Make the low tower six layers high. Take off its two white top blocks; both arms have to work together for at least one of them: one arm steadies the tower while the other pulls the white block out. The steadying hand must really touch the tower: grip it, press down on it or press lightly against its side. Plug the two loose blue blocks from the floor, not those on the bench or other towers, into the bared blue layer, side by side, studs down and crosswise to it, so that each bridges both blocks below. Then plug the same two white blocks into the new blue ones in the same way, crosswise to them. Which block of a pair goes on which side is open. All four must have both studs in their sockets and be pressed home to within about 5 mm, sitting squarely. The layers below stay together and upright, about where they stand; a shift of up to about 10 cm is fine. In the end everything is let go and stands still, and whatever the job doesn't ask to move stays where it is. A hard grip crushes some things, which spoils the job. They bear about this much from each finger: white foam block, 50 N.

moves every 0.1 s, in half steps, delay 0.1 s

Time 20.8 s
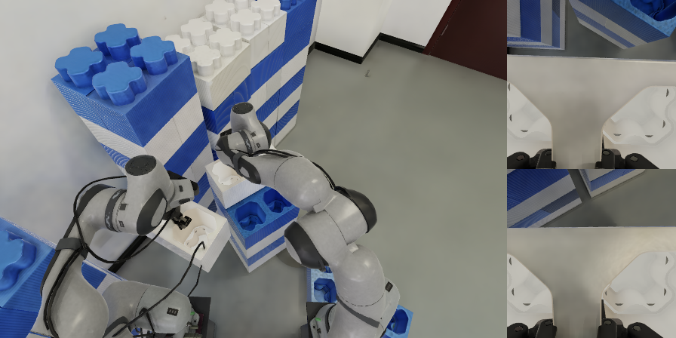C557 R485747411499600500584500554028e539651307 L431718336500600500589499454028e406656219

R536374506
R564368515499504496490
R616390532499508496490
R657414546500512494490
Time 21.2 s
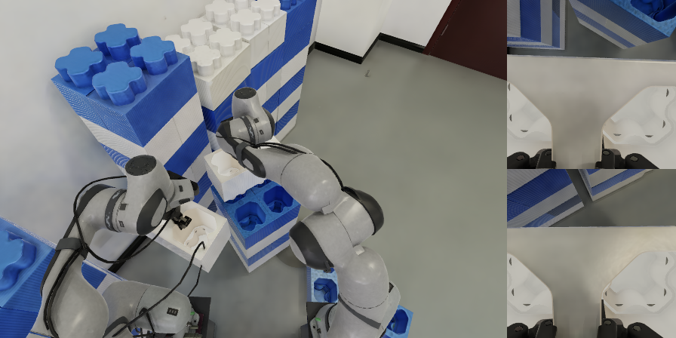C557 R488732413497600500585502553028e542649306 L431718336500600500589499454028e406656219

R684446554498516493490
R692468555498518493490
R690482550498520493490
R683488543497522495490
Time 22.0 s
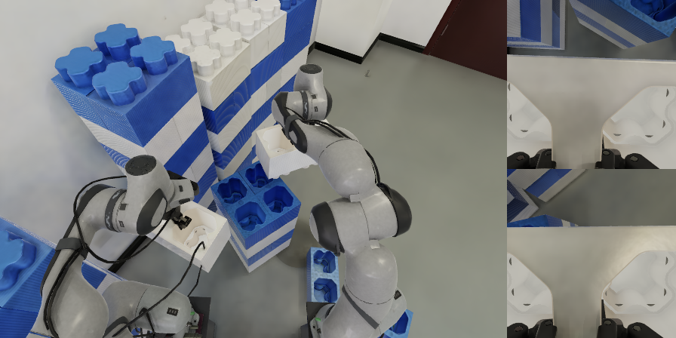C557 R542725431500600501594500534028e555648311 L431718336500600500589499454028e406656219

R658556530498526499490
R648580529500526500490
R622612517501526498490
R603638503501524498490
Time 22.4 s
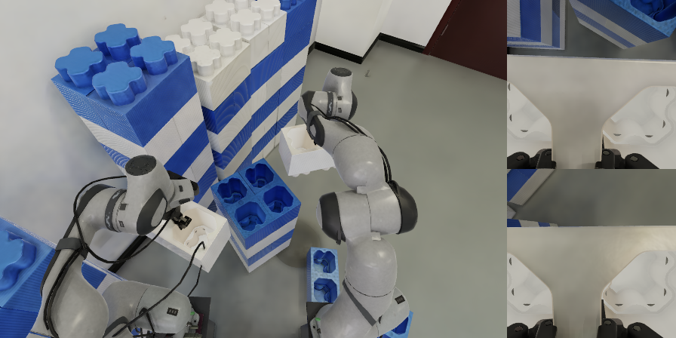C557 R568735435500600500598501521028e560650316 L431718336500600500589499454028e406656219

R577656485501524498490
R560664472500524500490
R547666462500524500490
R538666455500526500490
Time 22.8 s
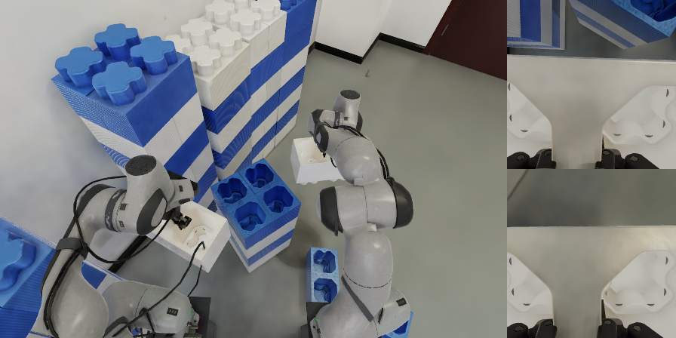C557 R581760434500600499600500510028e561655322 L431718336500600500589499454028e406656219

R531664453502524501490
R524666453502524501490
R522666452502522501490
R522666454500520500490
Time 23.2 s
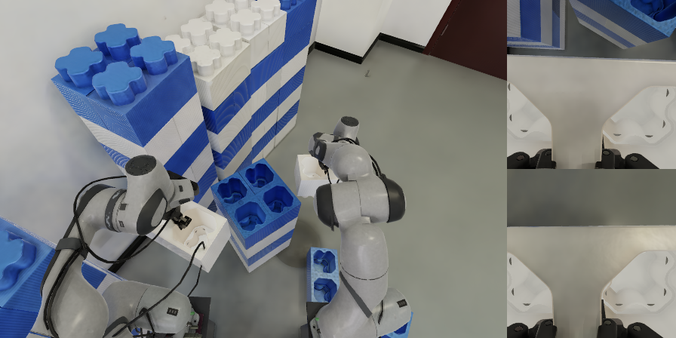C557 R587787428500600499600500500028e561661328 L431718336500600500589499454028e406656219

R523666459500518500490
R523668463502516501490
R525670466502514501490
R529670467502510501490
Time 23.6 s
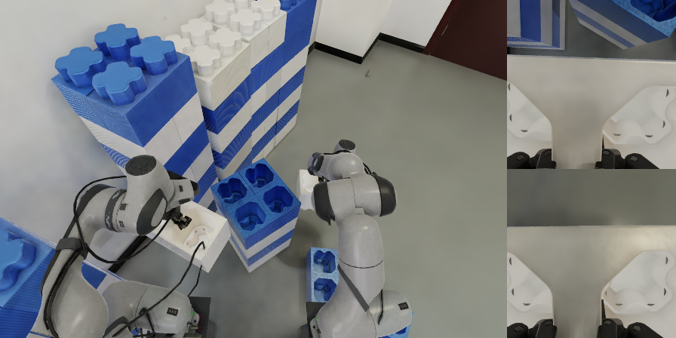C557 R591814420501600499600499491028e563672336 L431718336500600500589499454028e406656219

R530672469502508501490
R531672474501508502490
R531672480503508503490
R530674484503508503490
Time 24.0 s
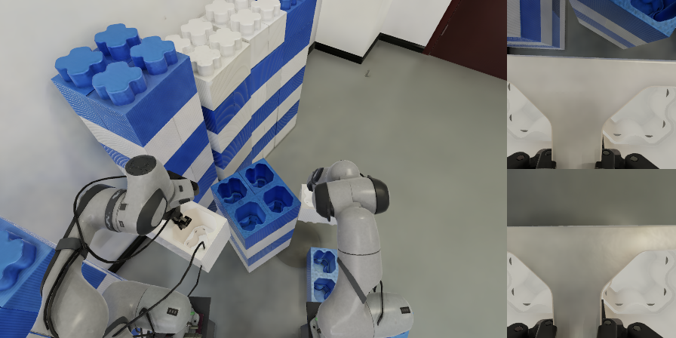C557 R596841412501600498599499486028e567687343 L431718336500600500589499454028e406656219

R529678488504508501490
R526680491504508501490
R518678501504508501490
R512674510506506502490
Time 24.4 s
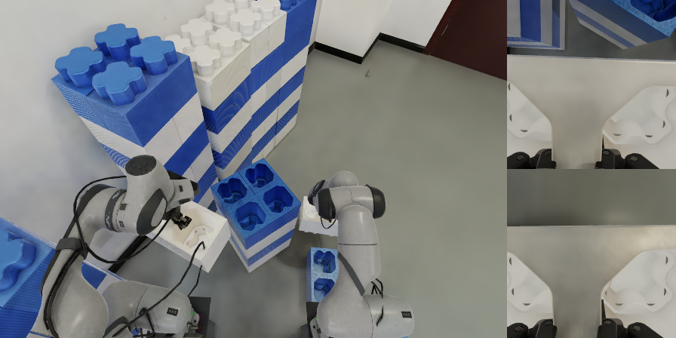C557 R601868406501600497598499481028e573707348 L431718336500600500589499454028e406656219

R506656521506504502490
R502640528506504502490
R499614533506504502490
R496594534506504502490
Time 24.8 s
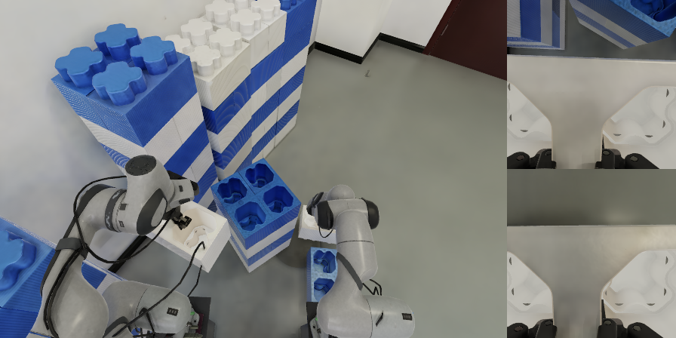C557 R603890403500600498598499480028e577729347 L431718336500600500589499454028e406656219

R495572532
R496556528
R497534524
R500518521
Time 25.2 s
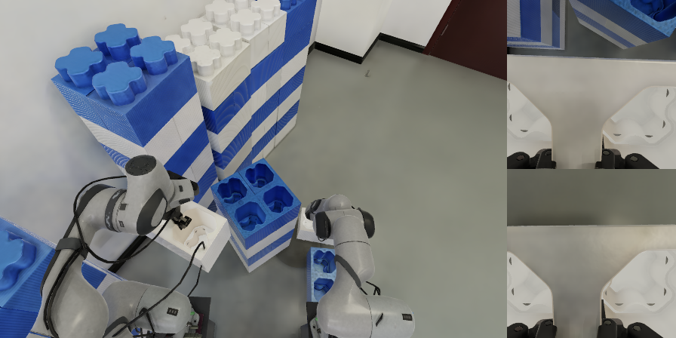C557 R602902405500600500598500480028e577742344 L431718336500600500589499454028e406656219

R501506517
R501508511
R498508506
R499506504
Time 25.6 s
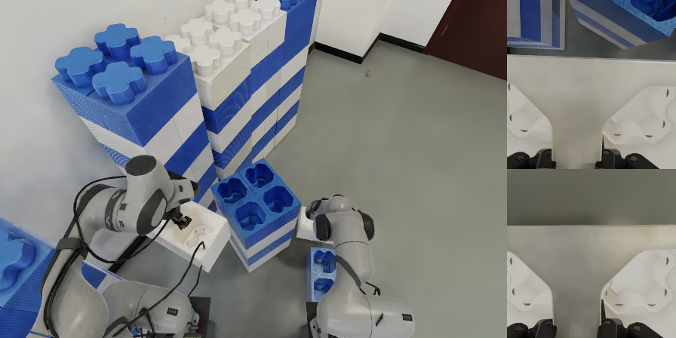C557 R602902407500600501598501479028e578744343 L431718336500600500589499454028e406656219

R499506502
R499506502
R499506502
R499502502498500499540
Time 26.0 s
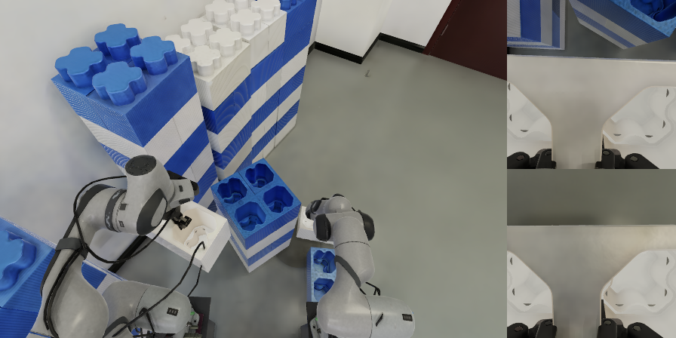C557 R602902407499600501598501479028e578745343 L431718336500600500589499454028e406656219

R499500502498500499540
R499468502498500499540
R500434500498500499532
R498390487498492499522
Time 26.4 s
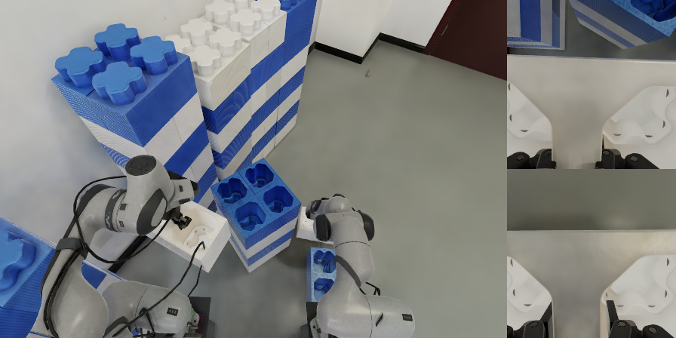C557 R602902408500600501598501479052e578743343 L431718336500600500589499454028e406656219

R494354471496486499513
R481352430495464503500
R470364391494446505500
R462388360496432507500
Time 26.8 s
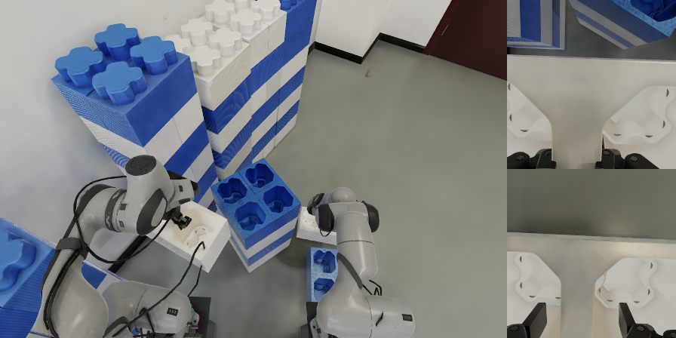C557 R604888408501600503599499487069e579729347 L431718336500600500589499454028e406656219

R461408343495426509500
R460422338495422509500
R460428344497422510500
R462432351497420510500
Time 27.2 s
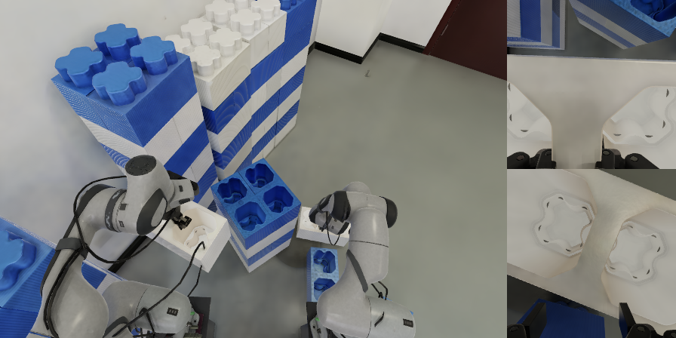C557 R600880390497600501598502522070e587713347 L431718336500600500589499454028e406656219

R463434358497420510500
R463438362497422510500
R462442366497422510500
R462446368497422510500
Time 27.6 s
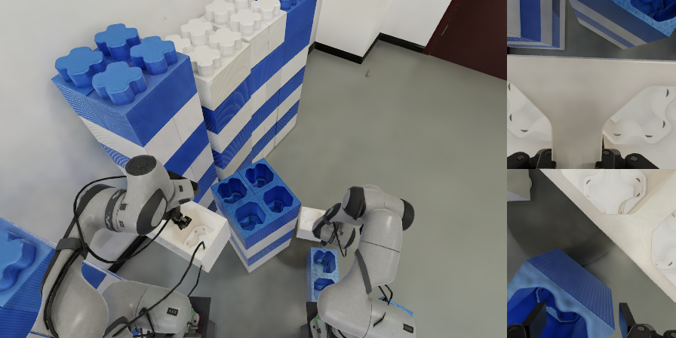C557 R597876370494600498582507557070e596706344 L431718336500600500589499454028e406656219

R464450368497422510500
R468456370495422509500
R474462369496422507500
R478474370494422505500
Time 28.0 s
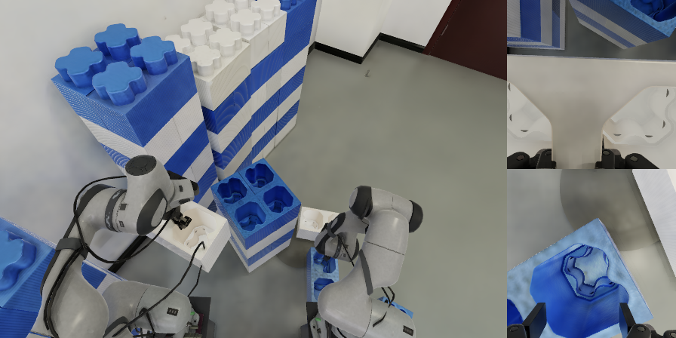C557 R592874352490599492554512583070e599703342 L431718336500600500589500454028e406656219

R477484372497422503500
R479510394498434501500
R482536413498444501500
R487554446500464500500
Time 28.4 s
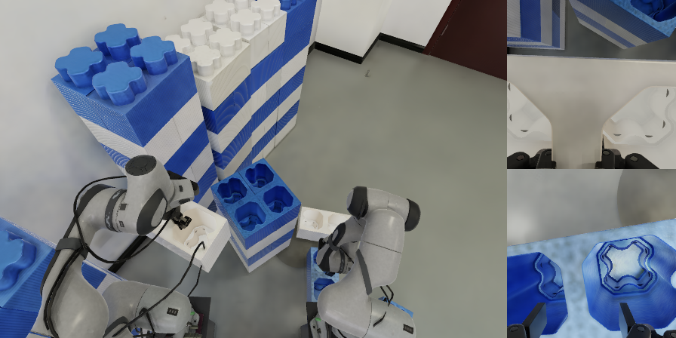C557 R590875335491599487523515596070e598705343 L431718336500600500589500454028e406656219

R494562471500478500500
R498546491502486499500
R502526501502490499500
R503508503504492499500
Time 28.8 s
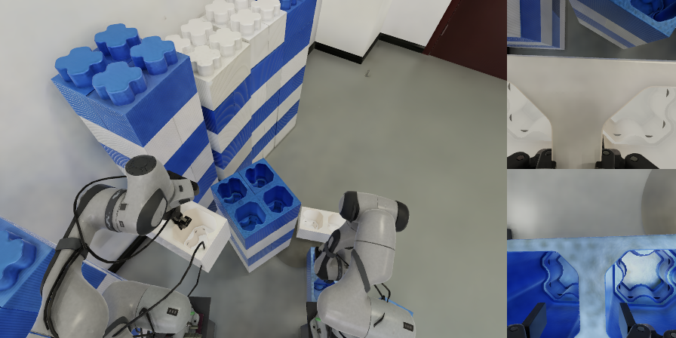C557 R588883330492599485513516598070e594714345 L431718336500600500589500454028e406656219

R503496503502492499500
R502490501502494501500
R500490500502494501500
R501490498
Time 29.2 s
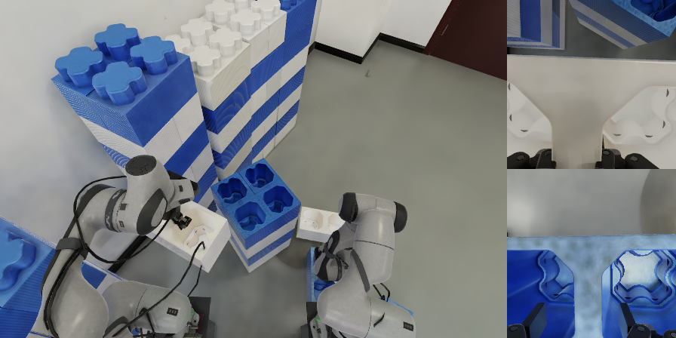C557 R588885330493599486512515598070e594716345 L431718336500600500589499454028e406656219

R501490498
R499490496
R497490495
R497492497
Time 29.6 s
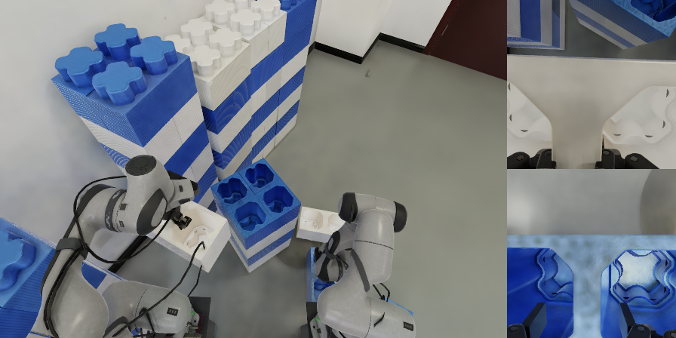C557 R589884330493599486510514598070e594716345 L431718336500600500589499454028e406656219

R498492499
R501494502
R501496502
hold
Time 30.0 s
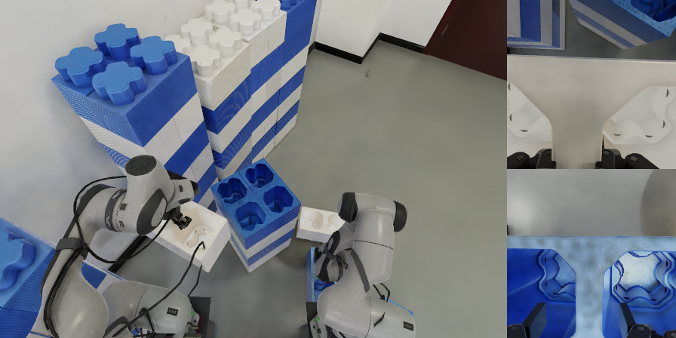C557 R588883330493599486510514598070e594715345 L431718336500600500589499454028e406656219

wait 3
R505522497
R511542499
R509560498
R506576500
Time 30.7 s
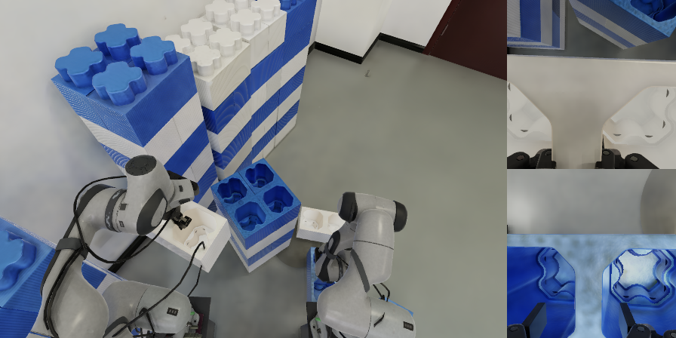C557 R589884330493599486510514598070e594716345 L431718336500600500589499454028e406656219

R502586499
R502590501
R500590500
R499590502
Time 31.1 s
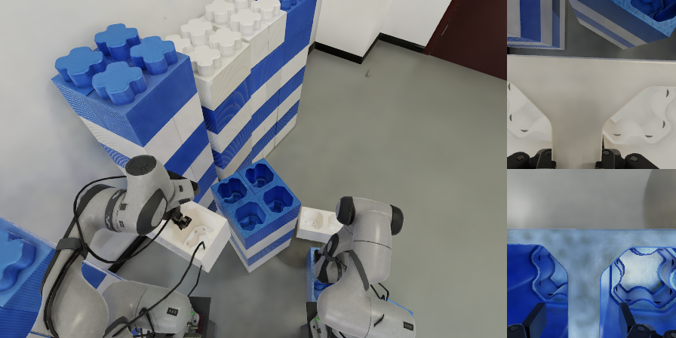C557 R590892330494599486509515598070e594723345 L431718336500600500589499454028e406656219

R497570503
R497552503
R494536505
R494526505
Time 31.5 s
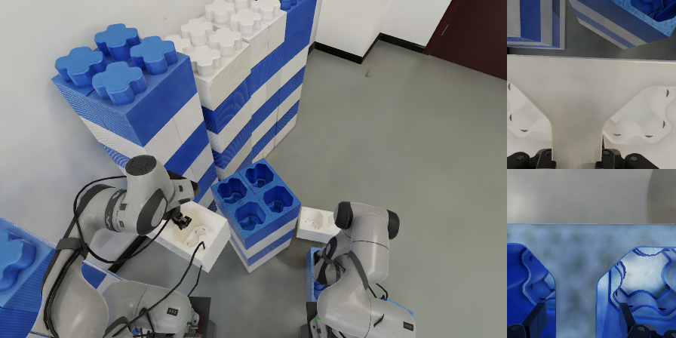C557 R590899330494599486509515599070e594730344 L431718336500600500589499454028e406656219

R493522502
R493520502
R492518500
R494514500
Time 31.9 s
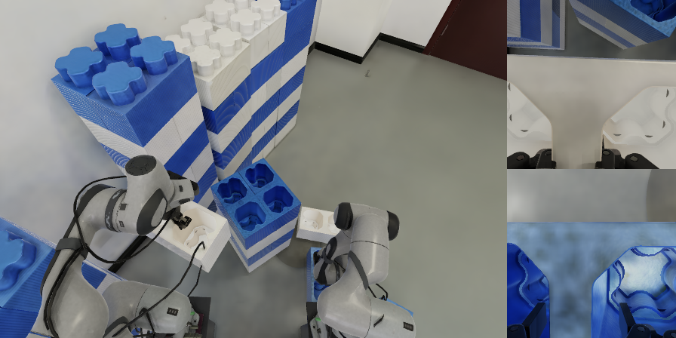C557 R590901330494599486509515598070e594731343 L431718336500600500589499454028e406656219

R496508501
R498502501
hold
hold
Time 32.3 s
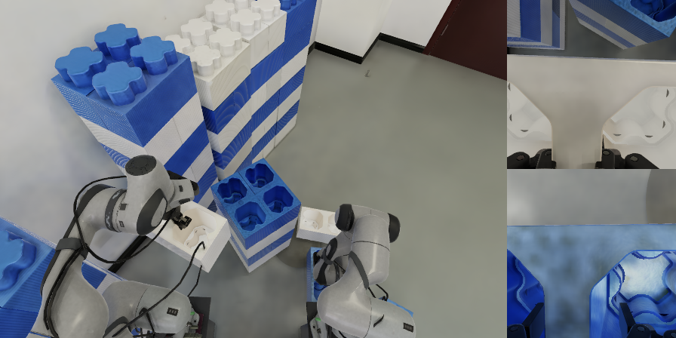C557 R590903330493599486510515598070e595733342 L431718336500600500589499454028e406656219

hold
R501496498
R501496498
R501496498
R501496498
R501496498
R501496498
R501496498
R501496498
R501496498
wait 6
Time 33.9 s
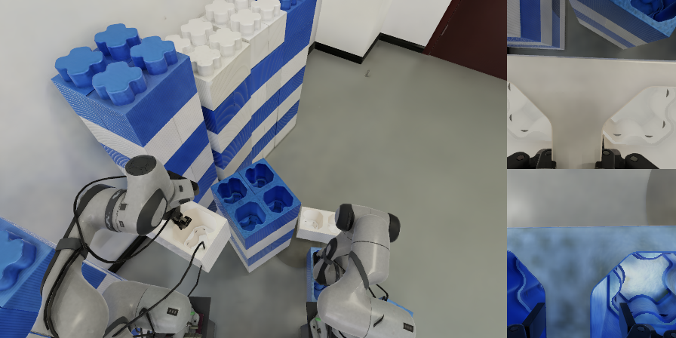C557 R590902330493599486510515598070e595733342 L431718336500600500589499454028e406656219

hold
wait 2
R502502499501500498460
R501502496501500498460
R501500496502500501460
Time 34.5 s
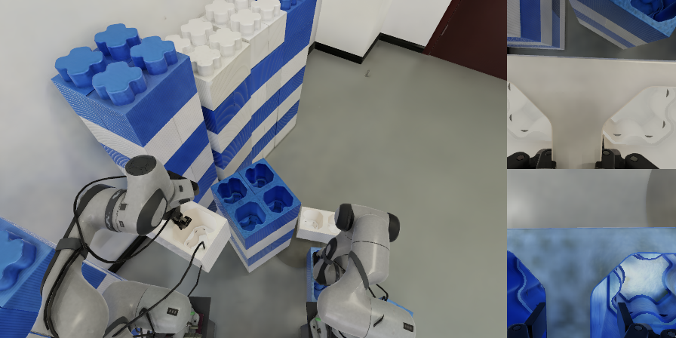C557 R589902330493599486510515598061e595733343 L431718336500600500589499454028e406656219

R501500498502500501460
R502502501502500501460
R501502502502500501465
R500470500502500501467
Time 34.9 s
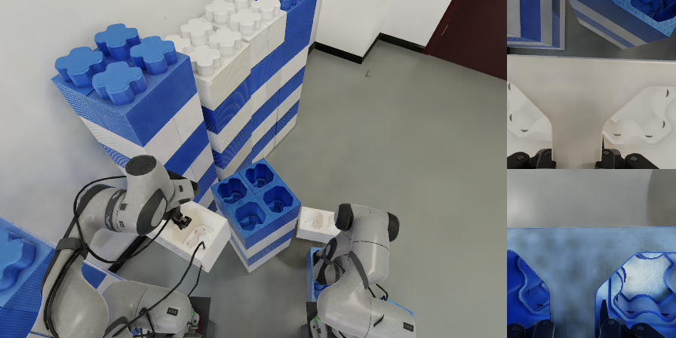C557 R590902330493599486510515598033e595732343 L431718336500600500589499454028e406656219

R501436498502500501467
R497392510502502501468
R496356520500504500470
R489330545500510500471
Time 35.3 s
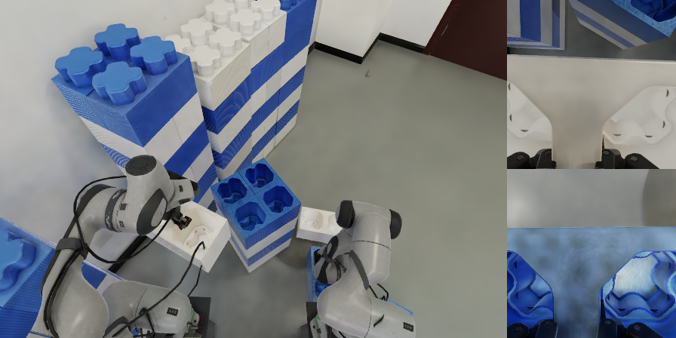C557 R590895331493599487511514598028e595725344 L431718336500600500589499454028e406656219

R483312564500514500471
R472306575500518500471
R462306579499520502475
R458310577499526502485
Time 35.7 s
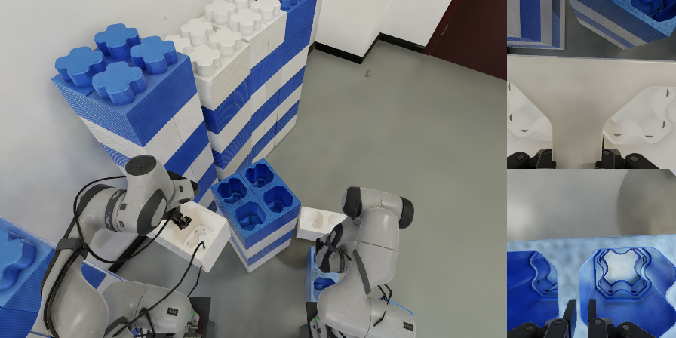C557 R588872341493599489518513598011e594702344 L431718336500600500589499454028e406656219

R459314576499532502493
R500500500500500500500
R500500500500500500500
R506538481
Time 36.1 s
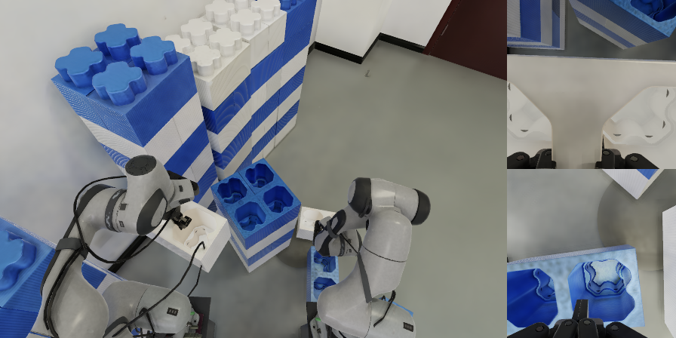C557 R583851351492599490526512596000e591680338 L431718336500600500589499454028e406656219

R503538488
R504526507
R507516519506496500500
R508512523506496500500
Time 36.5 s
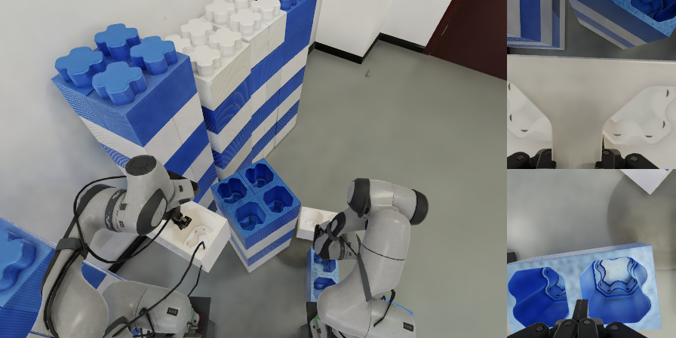C557 R583855347491599487527515595000e592683339 L431718336500600500589499454028e406656219

R507512519504496499500
R505510512
R503508505
R500504500
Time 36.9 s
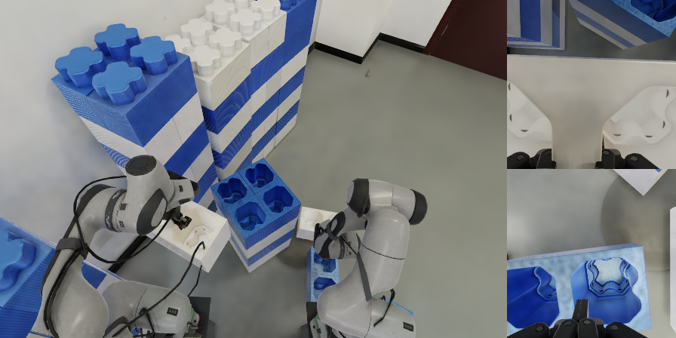C557 R584856350492599489525513596000e592684339 L431718336500600500589499454028e406656219

hold
hold
hold
hold
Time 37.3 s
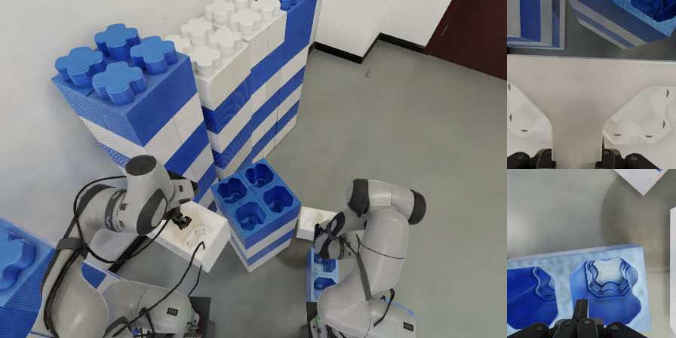C557 R584856350492599489525513596000e592685340 L431718336500600500589499454028e406656219

R506524479502496499540
R513550456505492497540
R518580430507488496540
R519602414507486496540
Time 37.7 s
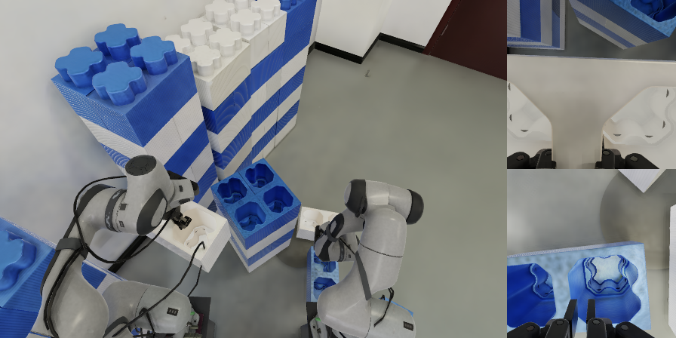C557 R586859348493599491523510597018e591689341 L431718336500600500589499454028e406656219

R518612409507484496540
R517616415507482496537
R511612443507486496527
R505608468505492497517
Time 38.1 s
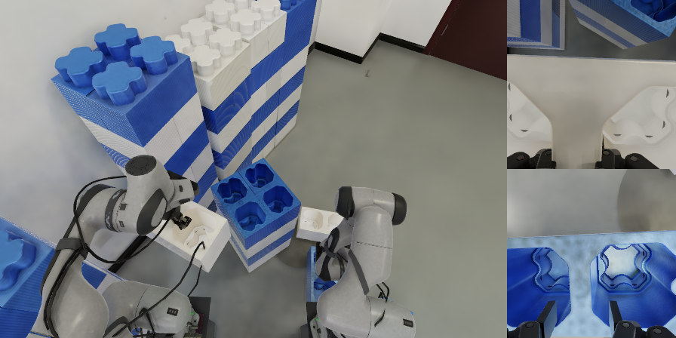C557 R589873334497600494516506599057e588706346 L431718336500600500589499454028e406656219

R498596491504496499508
R496584505
R497574510
R496568507
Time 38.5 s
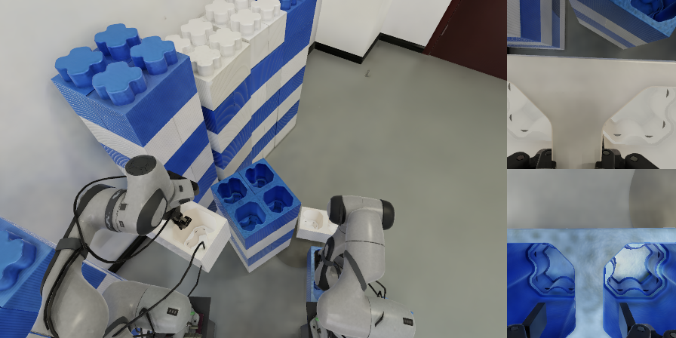C557 R590886331499600495513505599069e586721347 L431718336500600500589499454028e406656219

R494566505
R493566502e519560487
R491568502e519560485
R487568500
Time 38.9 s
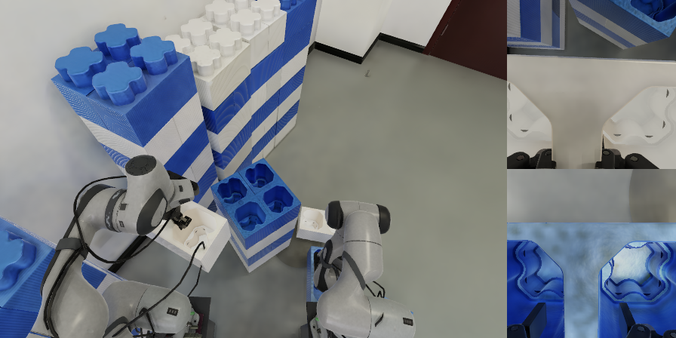C557 R591894331500600496512504599069e586729346 L431718336500600500589499454028e406656219

R484552499498504506500
R486536498498504506500
R486522498496504505500
R485512500496504505500
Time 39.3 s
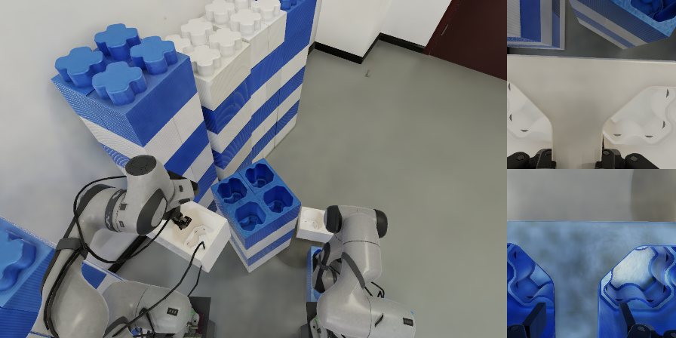C557 R591900331500600497511503599069e586735344 L431718336500600500589499454028e406656219

R485508500496506505500
R484508497496506505500
R487506496498504506500
R492504498
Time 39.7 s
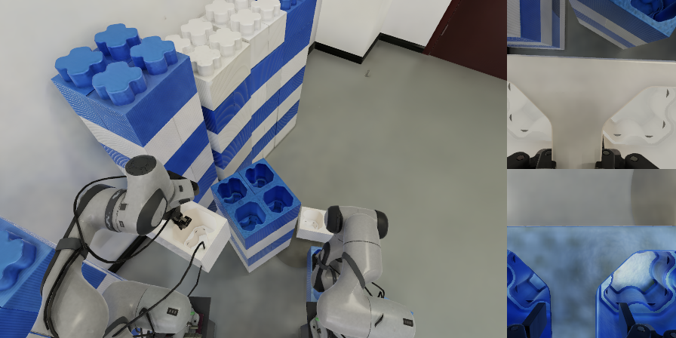C557 R590901332499600496512504599069e587736344 L431718336500600500589499454028e406656219

R497502497
hold
hold
hold
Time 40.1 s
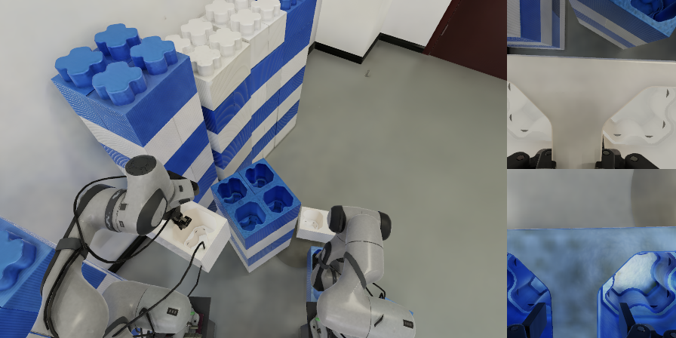C557 R590902331498600496514504599069e589736344 L431718336500600500589499454028e406656219

hold
hold
hold
hold
R500500500500498500460
